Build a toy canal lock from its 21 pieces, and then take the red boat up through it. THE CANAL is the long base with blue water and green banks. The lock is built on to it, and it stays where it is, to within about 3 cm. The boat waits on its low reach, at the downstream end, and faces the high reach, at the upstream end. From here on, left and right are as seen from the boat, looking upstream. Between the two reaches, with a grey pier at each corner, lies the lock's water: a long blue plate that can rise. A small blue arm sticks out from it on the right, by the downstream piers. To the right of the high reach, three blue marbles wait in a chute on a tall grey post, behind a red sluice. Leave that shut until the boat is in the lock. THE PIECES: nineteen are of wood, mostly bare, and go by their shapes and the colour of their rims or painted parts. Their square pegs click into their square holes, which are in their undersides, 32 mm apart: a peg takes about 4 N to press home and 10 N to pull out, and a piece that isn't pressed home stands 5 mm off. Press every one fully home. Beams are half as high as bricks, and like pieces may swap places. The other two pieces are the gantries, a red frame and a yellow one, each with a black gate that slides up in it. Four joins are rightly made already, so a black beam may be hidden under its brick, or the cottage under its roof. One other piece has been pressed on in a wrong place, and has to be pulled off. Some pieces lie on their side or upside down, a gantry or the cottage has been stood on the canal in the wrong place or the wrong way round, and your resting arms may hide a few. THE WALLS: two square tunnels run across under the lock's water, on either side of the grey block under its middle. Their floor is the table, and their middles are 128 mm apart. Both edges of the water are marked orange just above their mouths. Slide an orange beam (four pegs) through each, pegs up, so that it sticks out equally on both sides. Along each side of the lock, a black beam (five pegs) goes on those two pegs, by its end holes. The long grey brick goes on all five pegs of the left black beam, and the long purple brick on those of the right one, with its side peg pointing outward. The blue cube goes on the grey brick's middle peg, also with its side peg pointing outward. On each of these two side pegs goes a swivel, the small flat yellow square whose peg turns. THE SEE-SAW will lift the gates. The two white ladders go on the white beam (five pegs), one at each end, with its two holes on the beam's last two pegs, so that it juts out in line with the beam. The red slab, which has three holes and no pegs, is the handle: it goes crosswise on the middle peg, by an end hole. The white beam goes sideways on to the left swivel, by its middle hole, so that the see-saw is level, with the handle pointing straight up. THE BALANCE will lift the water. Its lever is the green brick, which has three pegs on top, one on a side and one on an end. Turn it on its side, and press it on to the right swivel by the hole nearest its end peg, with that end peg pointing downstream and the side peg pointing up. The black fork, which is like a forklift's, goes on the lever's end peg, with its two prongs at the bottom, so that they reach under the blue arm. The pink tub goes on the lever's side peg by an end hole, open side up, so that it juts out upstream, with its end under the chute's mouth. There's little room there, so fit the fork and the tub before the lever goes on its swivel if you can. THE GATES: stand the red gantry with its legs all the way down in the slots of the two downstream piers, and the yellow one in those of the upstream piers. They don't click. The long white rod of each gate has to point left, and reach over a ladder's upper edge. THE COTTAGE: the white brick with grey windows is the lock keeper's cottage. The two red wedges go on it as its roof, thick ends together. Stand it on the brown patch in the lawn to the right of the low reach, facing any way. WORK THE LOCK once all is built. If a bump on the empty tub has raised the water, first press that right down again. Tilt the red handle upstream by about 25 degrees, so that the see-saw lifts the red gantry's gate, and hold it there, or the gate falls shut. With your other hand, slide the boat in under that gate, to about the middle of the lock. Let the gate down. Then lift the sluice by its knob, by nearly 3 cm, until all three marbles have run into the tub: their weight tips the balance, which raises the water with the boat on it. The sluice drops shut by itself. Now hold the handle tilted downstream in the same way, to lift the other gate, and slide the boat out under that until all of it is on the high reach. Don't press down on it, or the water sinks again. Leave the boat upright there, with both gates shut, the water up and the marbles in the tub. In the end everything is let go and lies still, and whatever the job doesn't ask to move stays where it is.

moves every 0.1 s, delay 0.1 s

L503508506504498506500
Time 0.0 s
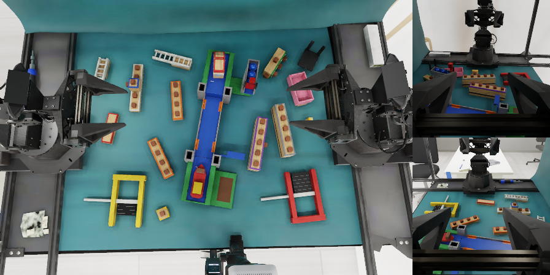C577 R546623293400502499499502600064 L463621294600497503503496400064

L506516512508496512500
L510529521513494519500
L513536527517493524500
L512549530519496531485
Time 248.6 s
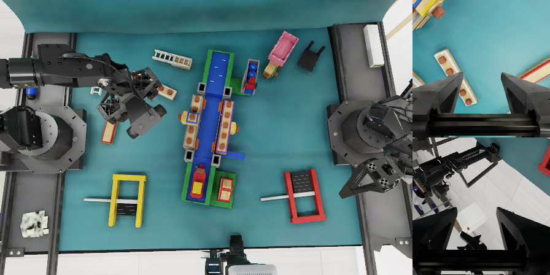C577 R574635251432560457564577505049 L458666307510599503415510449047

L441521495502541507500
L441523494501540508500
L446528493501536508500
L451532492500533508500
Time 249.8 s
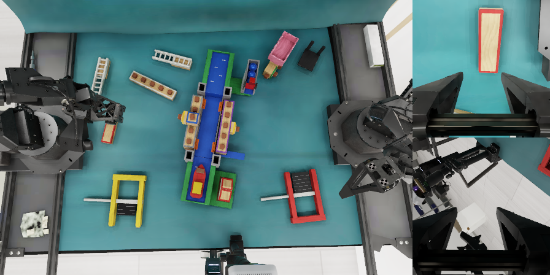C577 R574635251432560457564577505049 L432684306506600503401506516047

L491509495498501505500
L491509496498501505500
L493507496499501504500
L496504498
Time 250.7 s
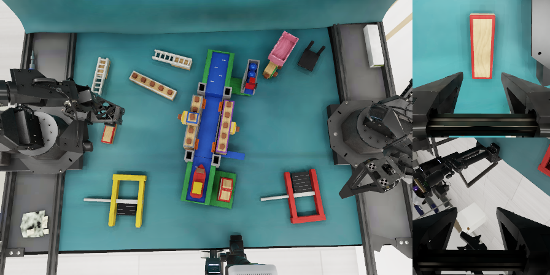C577 R574635251432560457564577505049 L430687305502600502401502517047

hold
L500508499
L500517499
L500523499
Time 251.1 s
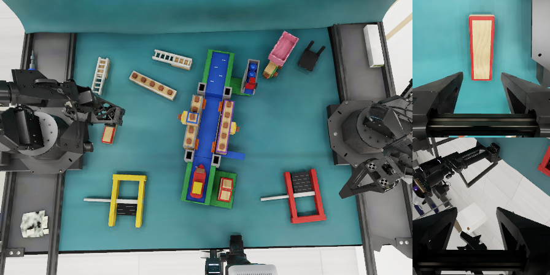C577 R574635251432560457564577505049 L429689305502600502401501517047

L501525500
L500521500
L500517500
L500509500
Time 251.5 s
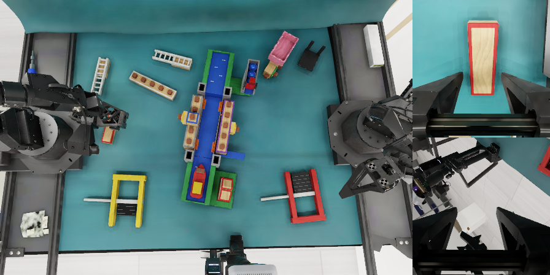C577 R574635251432560457564577505049 L430697305502600502401501517047

L500504500
hold
hold
L500500500500500500468
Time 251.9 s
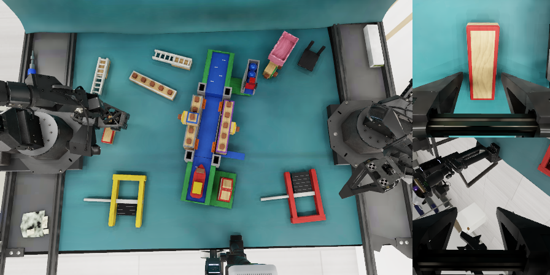C577 R574635251432560457564577505049 L430698305502600502401501517047

L500500500500499500468
L500500500500500500479
L500500500500500500485
L500500500500500500485
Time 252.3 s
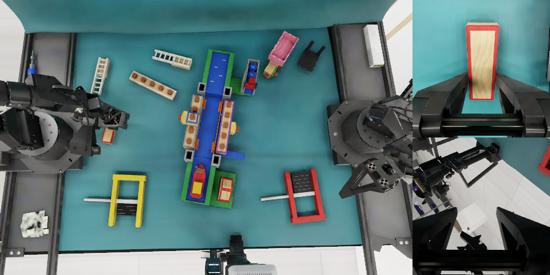C577 R574635251432560457564577505049 L430698305502600502401501516031

L500500500500500500485
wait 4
L500487500
L500475500
L506462504500501499490
L514455509500502498490
L531461522500507498490
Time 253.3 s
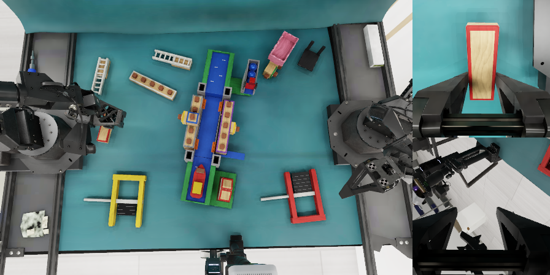C577 R574635251432560457564577505049 L431687305500600501402500520031

L545469535500510498490
L554481546501511498490
L555489550501512499490
L550497551501511499490
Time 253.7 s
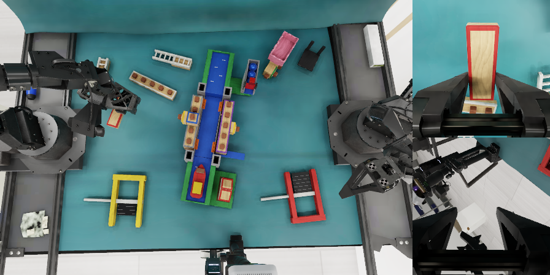C577 R574635251432560457564577505049 L445682317500600501406500534030

L544501549501510498490
L532507541501507498490
L524511532501505498490
L514513520501502498490
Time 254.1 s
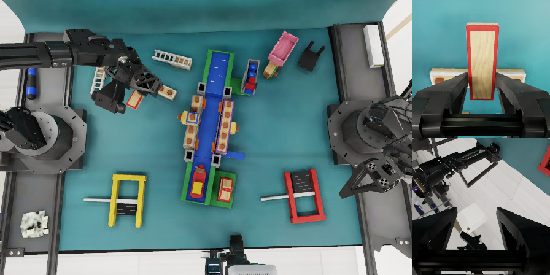C577 R574635251432560457564577505049 L456686329500600501410499544030

L509513512
L505506508
L503500507
L502496506
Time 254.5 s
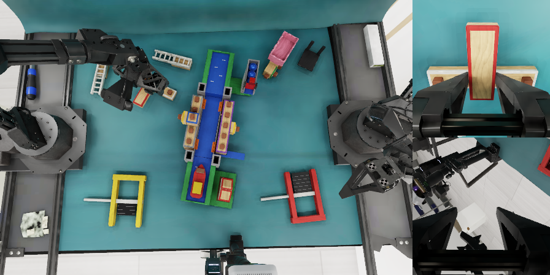C577 R574635251432560457564577505049 L458690331501600501411500545030

L501496506
L501495506
L502495505
L502496503
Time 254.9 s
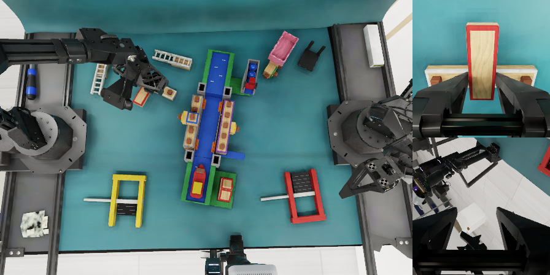C577 R574635251432560457564577505049 L458690332501600501410500545030

L502496502
L502496502
L502496501
L502497501
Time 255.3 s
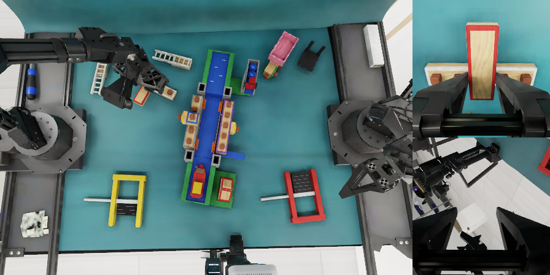C577 R574635251432560457564577505049 L459689332501600501410501545030

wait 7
L500503500
L500506501
L500507500
L499506500
